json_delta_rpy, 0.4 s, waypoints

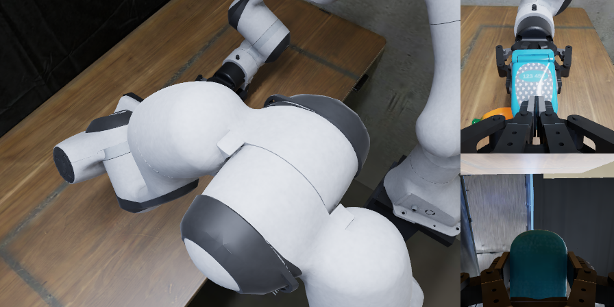R 549 -53 153, -1 100 1, -100 -1 1, 50. L 546 26 203, -2 -86 -51, -100 0 2, 1. Camera 110 414 986, 31 -42 -86, -81 -59 0

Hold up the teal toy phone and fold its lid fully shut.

{"right": {"position": {"x": -0.3, "y": 0.0, "z": 0.5}, "grip": 0.11}, "left": {"position": {"x": 5.1, "y": -13.9, "z": -22.9}, "rotation": {"roll": -11.0, "pitch": -1.0, "yaw": 1.0}, "grip": 0.00}}
